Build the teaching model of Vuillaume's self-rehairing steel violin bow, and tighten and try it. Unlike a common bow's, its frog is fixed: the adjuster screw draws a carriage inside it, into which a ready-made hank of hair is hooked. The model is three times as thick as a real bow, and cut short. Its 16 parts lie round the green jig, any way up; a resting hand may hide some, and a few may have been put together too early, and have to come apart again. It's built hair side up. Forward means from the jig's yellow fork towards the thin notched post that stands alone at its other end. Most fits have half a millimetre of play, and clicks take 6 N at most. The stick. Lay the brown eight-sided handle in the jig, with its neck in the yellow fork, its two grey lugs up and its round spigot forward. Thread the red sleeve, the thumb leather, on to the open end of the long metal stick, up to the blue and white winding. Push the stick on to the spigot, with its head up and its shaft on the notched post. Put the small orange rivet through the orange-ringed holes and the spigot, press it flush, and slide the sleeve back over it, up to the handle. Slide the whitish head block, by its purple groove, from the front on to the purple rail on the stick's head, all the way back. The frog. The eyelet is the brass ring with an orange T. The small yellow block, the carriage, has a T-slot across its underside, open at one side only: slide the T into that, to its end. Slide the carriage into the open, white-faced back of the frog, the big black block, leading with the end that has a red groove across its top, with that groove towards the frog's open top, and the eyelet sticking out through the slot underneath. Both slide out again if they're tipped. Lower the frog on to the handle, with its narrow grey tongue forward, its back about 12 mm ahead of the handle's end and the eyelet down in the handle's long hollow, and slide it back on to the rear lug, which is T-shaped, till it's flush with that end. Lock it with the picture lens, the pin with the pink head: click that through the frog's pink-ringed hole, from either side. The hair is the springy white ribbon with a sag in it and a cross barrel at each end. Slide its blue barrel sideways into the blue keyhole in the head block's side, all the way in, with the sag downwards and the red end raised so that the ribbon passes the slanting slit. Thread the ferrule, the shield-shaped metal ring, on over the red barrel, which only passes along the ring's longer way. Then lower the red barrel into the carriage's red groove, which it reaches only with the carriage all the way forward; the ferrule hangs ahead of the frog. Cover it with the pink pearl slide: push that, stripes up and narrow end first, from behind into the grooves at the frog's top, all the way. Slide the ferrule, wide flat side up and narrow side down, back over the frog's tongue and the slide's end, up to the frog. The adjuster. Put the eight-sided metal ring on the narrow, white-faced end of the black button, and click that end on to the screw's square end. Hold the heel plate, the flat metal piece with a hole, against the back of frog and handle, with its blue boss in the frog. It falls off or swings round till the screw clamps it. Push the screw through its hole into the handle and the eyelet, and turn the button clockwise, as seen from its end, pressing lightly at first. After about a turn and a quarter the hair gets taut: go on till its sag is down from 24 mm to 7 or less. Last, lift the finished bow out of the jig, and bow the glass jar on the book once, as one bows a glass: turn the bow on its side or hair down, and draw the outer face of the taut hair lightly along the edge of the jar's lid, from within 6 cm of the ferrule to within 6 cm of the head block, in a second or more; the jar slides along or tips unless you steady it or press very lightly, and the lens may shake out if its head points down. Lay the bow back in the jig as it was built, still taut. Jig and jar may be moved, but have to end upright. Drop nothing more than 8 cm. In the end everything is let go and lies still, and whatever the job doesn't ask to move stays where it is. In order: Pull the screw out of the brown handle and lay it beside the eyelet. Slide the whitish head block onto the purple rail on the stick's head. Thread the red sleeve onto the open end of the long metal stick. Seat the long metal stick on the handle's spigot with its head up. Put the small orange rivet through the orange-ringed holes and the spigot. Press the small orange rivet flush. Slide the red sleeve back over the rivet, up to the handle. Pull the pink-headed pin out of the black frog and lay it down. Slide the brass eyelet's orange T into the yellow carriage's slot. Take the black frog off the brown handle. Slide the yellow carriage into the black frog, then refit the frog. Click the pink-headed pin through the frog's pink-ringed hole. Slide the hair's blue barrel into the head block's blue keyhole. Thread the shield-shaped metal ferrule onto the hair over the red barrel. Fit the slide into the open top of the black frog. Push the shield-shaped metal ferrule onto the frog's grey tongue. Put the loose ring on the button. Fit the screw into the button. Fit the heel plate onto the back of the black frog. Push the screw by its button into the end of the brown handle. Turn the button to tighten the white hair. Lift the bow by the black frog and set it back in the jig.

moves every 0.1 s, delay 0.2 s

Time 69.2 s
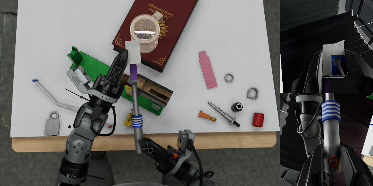C579 R499692259420476555495594533021e539683195 L493662305544472585507406465030e458692226

L500502500
L500502500
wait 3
L500502498
L500503496
L500502497
L500499498
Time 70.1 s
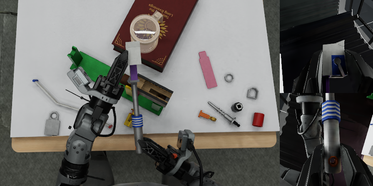C579 R499692259420476555495594533021e539683195 L493663305544472585508406466030e458693225

hold
hold
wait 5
L500500498
L500500496
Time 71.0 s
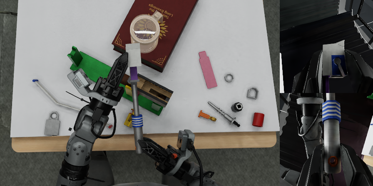C579 R499692259420476555495594533021e539683195 L493664304544472585508406466030e458693224

L500500496
L500499498
hold
hold
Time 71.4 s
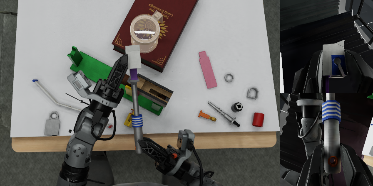C579 R499692259420476555494594533021e539683195 L493664303544472585508406466030e458693223

hold
L501500497
L501502494
L501502493
L501501495
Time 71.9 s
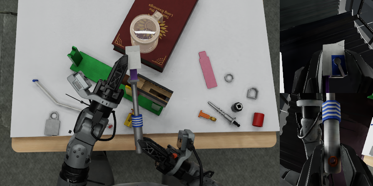C579 R499692259420476555495594533021e539683195 L493664302544473586508406466030e458693222

L501501495
L501502493
L502502492
L501501494
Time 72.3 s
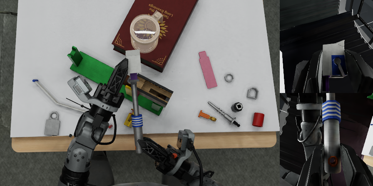C579 R499692259420476555495594533021e539683195 L493665300544473586508406466030e458693220

L502501495
L502502494
L502503492
L502502494
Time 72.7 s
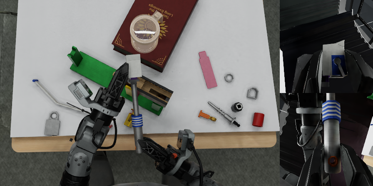C579 R499692259420476555495594533021e539683195 L493666298544472586508406466030e458693218

L501501497
L501500499
L502500499
L502500499
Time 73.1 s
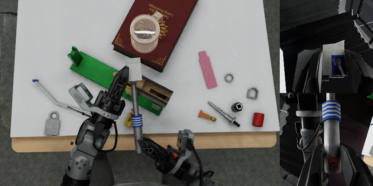C579 R499692259420476555494594533021e539683195 L493666297543472586508407465030e458693216

L502500499
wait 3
L501500499500501500514
L501500499501501500505
hold
L499502501
L499503501
L499503501
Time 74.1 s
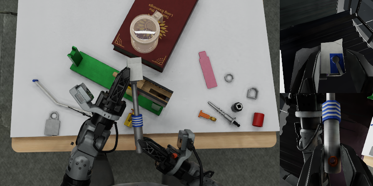C579 R499691259420476555495594534021e539683195 L494665296544471585508407464035e458693216

L499503501
L499503501
L498503501
L499503501
L499502501
L499502501
L499502501
L499502501
L499502501
L499502501
L499502501
L499502501
hold
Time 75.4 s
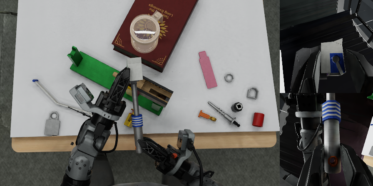C579 R499692259420476555495594533021e539683195 L494666296544471585508407464035e458693216

hold
L492500501
L485499502
L480497502
L478494501
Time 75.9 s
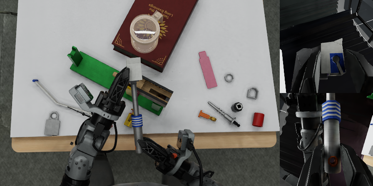C579 R499692259420476555495594533021e539683195 L493666296545472585509407464034e457693216

R501500500507502496490 L485495500503504505505
R502500500513504492490 L492496499507507510505
R506501499518506490490 L499503494508509513500
R509501497519506489490 L501511490508510513500
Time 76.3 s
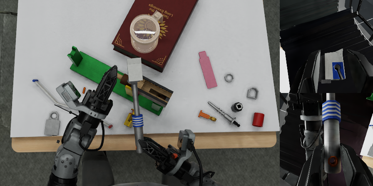C579 R500692259420476555498593536021e539683195 L487666297548472583512408462037e451692216

R519503496519506489490 L504517485508510514500
R526506494519506488490 L506521482508509515500
R535509495518506489490 L507522481508508514500
R540510495516506490490 L508521481507508513500
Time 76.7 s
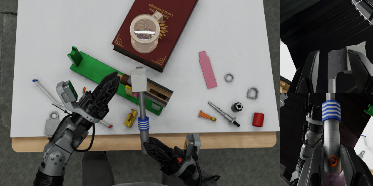C579 R504692258421474556511583555021e539682193 L488669292563472573520415451039e444689216

R538510496513505491490 L507519483506506511500
R539511498512505492490 L506518484506506511500
R540513500511505492490 L505518485506506511500
R543515500511505492490e523502514 L505519485506506511500
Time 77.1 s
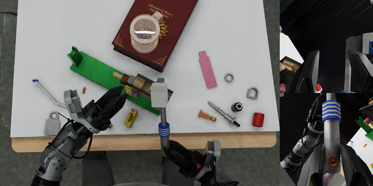C579 R518696256422471555524568569021e544682194 L492677284575477562526424441039e441687212

R540518506514506491490e523505522 L506522483507506512500
R537521513516507490490 L507524481508507514500
R523516511511506493490 L504518487506505510500
R502512512508506493490 L502514491506505509500
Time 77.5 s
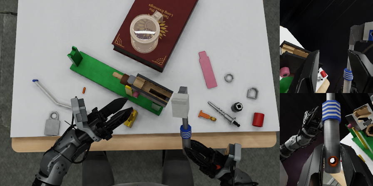C579 R531701258421469553532553579021e551683200 L495684277583483553530433432039e440686211

R480507517508505495490 L501513492506505510500
R476505522509504493490 L500513493506505511500
R471503517507503493490 L499510496506505510500
R467500513505502494490 L498508499506506510500
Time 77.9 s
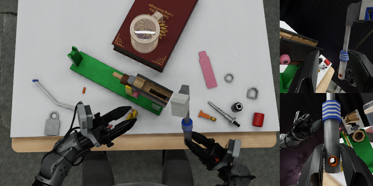C579 R528704263423468555540542581021e552685207 L497689273588489545531442425039e438685211

R464496512505501495490e494503503 L497506500506505510500
R474496508504500496490e500501504 L496505501504503507500
R478496506504500497490 L496503502502501504500
R480495506503500498490 L496502503
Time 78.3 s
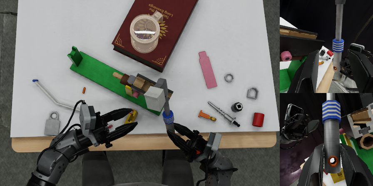C579 R518704267423469556544538582021e549687208 L497691272592495538531450419039e437685212

R481495506503500498490 L497501503
R483495504503500498490 L497501502
R486495504503500498490 L497500503
R489496503503500498490 L496500503
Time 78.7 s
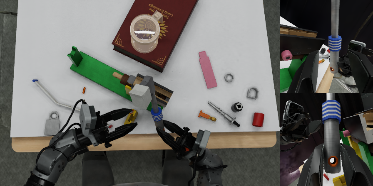C579 R511703269423469556545536582021e547687209 L497692272593496537530451418039e436684213

R490497503502500498490 L496500503
R490497503503500498490 L496500503
R490496503503499498490 L497500503
R491496503503499498490 L497500503
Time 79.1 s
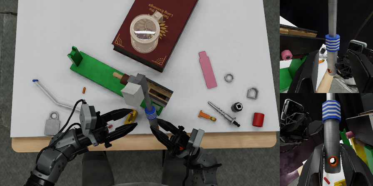C579 R508702269423469556546534582021e546688209 L497692272593496537531451418039e436684213

R494497503 L497500502
R496497502 L497500502
R497498502 L497500502
R498498501 L497500502
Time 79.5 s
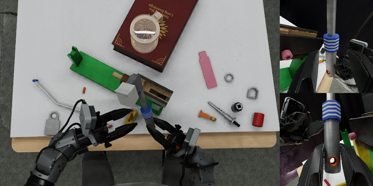C579 R506702270423469556546533582021e545688209 L497692272593497537531451418039e436684213

R498498501 L497500502
R498498501 L497500502
R498498501 L498500502
R498499501 L499500502
R499499501
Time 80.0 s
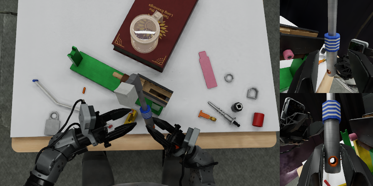C579 R506701270423469555546533583021e545688209 L496692273593497538531451418039e436684213

R499499501
R499499502
R499499502
hold
hold
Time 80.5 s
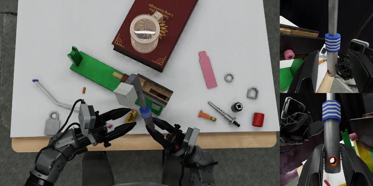C579 R506701270422469555546532583021e545688209 L496692273592497538532451419039e436684213

hold
hold
hold
hold
hold
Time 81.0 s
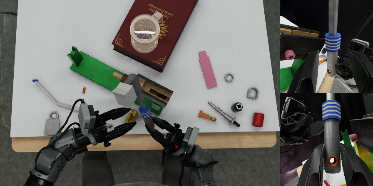C579 R505701270422469555546532583021e545688209 L496692273592497538532451419039e436684213

L505499502
L510499505501502500500
L513500504
L513503503
L509503501
L508502501
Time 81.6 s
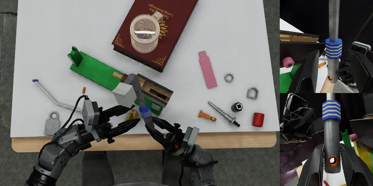C579 R505701270422469555546531583021e545688209 L500691275593496537531453417039e437685216

L508502501
L509501501
L508501501
L507501500
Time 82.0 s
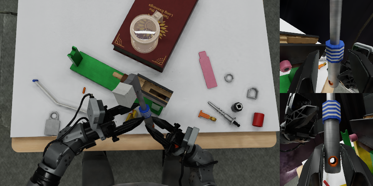C579 R505701270422469555546531583021e545688209 L502691276593496537531453418039e439686217

L507501501
L505501500
L503501499
L502501498499500500462
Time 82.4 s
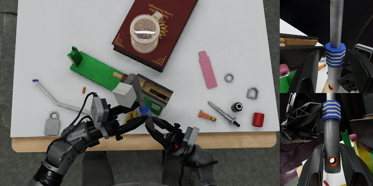C579 R505701270422469555546531583021e545688209 L504691277593496537531453418039e440687218

L502501498499500500462
L502501499499500500476
L502501499499500500476
L502501499499500500476
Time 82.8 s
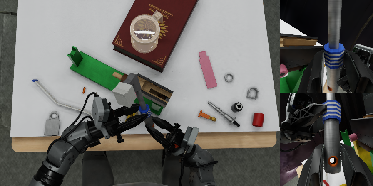C579 R505701270422470555546532583021e545688209 L504691276593496537531452418025e440687218

L502501499
hold
L502501499
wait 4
R500499499500500501514
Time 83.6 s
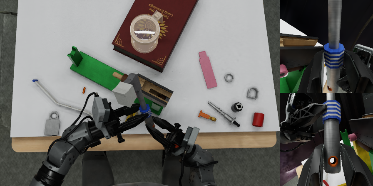C579 R506701270422470555546531583021e545688209 L504691276593496537531452418025e440687218

R500499499500500501512
R499499499500500500509
R501502501 L499495501
R502503501 L499495501
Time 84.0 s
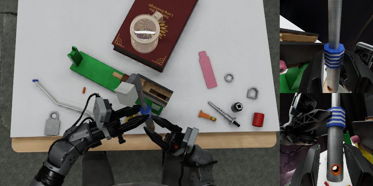C579 R505700270422468553545530584032e545688209 L505693276593499537532450419025e440687218

R502505501497501499500 L499496501
R508507497497501499500 L499496501
R514510493497501499500 L499496501
R518511490 L499497501
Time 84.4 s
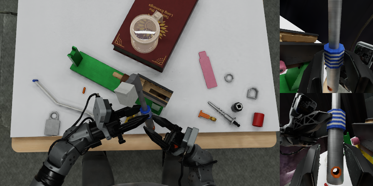C579 R505700270422468553545530584032e545688209 L505692276593498537531451419025e440687218

R521513489497502499500 L499498502
R529514492492506495512 L499499502
R537516497486509491512
R541515500482511489507
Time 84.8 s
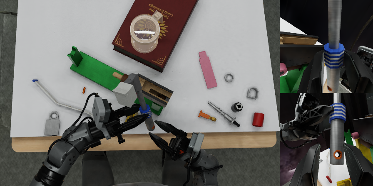C579 R511703265421470554545531584037e548686206 L504692276593497537531451418025e440687218

R541513502482512489500
R542513503482513488500
R543513503483513488500
R544512504483513488500
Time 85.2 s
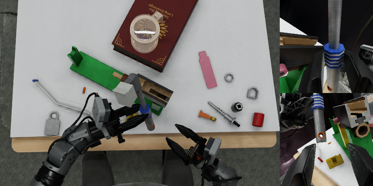C579 R524707264425493566559539571043e556680200 L504691276593497537531452418025e440687218

R545512504482513488500
R545512504482514487500
R545512504483514487500
R546511505483514487500
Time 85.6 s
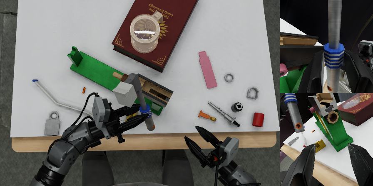C579 R535710264433514573571542557044e562674197 L504692276593497537531452418025e440687218

R547511505483514487500
R547511505483515487500
R547511505483515486500
R547511505484515486500
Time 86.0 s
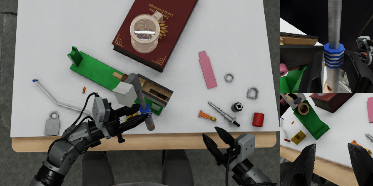C579 R548714265447537576583540539044e567667196 L504692276593497537531452418025e440687218

R547511505484515486500e509490506
R546512505484516486500
R546512505484516485500
R546512506484515485500
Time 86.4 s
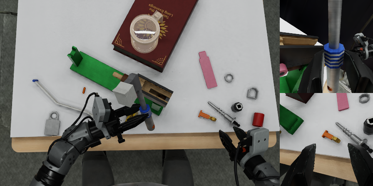C579 R562718267467560573593532516044e571663199 L504692276593497537531452418025e440687218

R546512505484515485500
R535509502489512489500
R533509500490511490500
R532508502491511490500
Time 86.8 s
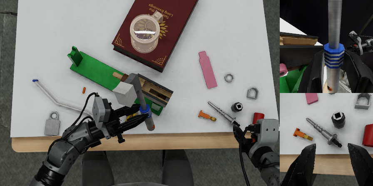C579 R572722270484574566598521501044e574663203 L504692276593497537531452418025e440687218

R532509502490511489500
R525506498493508492500
R523505498493507493500
R523504499494507493500
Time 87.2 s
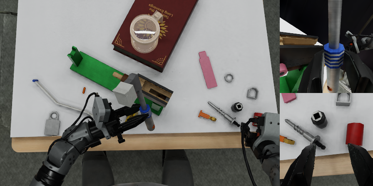C579 R578725271497581559599512489044e575664208 L504692276593497537531452418025e440687218

R522504500494507493500
R522504499495507493500
R521503499495506493500
R520502499495506493500
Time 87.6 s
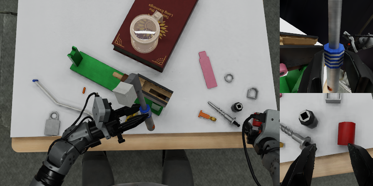C579 R581727272502583555599508485044e575665210 L504692276593497537531452418025e440687218

R520503498495506494500
R518501499497505495500
R515500498498504496500
R513498498498504496500
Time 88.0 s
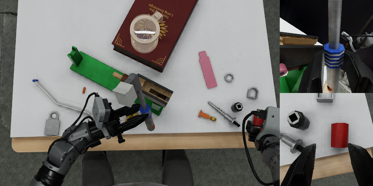C579 R584729272507586551598503481044e575666213 L504692276593497537531452418025e440687218

R513497499499503496500
R512497499499503497500
R512496499500503497500
R513496499500503497500
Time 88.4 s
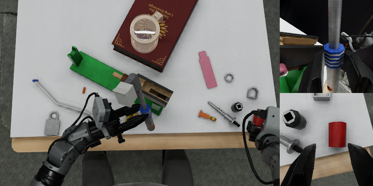C579 R584730272509586550598502480044e575666213 L504692276593497537531452418025e440687218

R512496499500503497500
R512496500500503497500
R513496500500503497500
R513496500500503497500
R513496500500503497500
R512496500500503496500
R512496500500503496500
R511496501500502497500
R509496501
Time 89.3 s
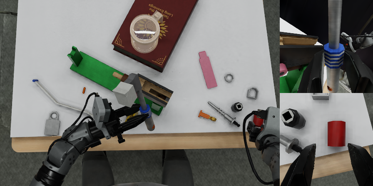C579 R585730272509586550598501480044e575666213 L504692276593497537531452418025e440687218

R509496500500502498500
R509496500500502498500
R509496500500502497500
R509496500500502497500
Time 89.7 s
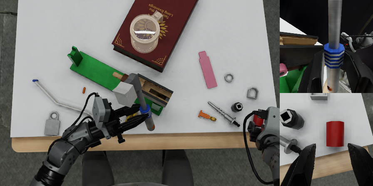C579 R585730272510586550598501479044e575666213 L504692276593497537531452418025e440687218

R509496500500502497500
R508496500
R508496500
R508496500
R508496500
R508496500
R506498500
R504499500
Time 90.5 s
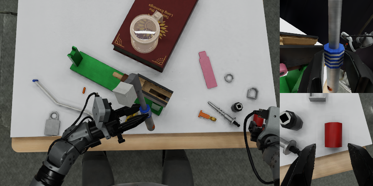C579 R586729272511586550598500479044e575666213 L504692276593497537531452418025e440687218

R503499500
R503499500
R503499500
R502500500
R502500499
R502500500
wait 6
